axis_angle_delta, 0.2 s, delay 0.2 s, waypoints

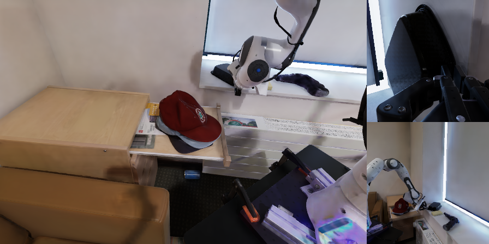R 607 -305 68, 61 -55 -56, -41 39 -83, 14. Camera 65 408 489, 63 -45 -63, -54 -84 6

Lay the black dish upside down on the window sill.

position: 0.6 0.2 0.7; rotation: -0.02 0.84 0.54 1.5
